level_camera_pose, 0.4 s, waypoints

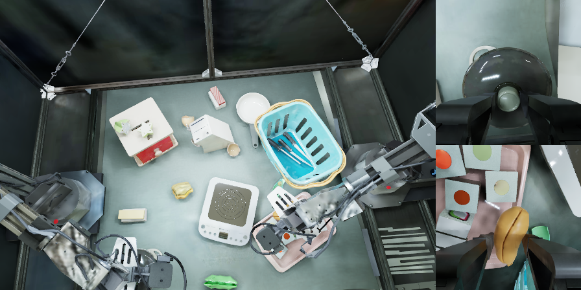R 180 816 129, 0 99 16, -64 -12 75, 31. L -220 759 -30, 5 100 -3, 0 -3 -100, 25. Camera 878, -2 93 38, 100 2 0
R545704282500599516436488575031 L445690242505600497500497400025

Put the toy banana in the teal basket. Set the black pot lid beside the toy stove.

R549667284498600507444493583011 L462690273501600500501500400012
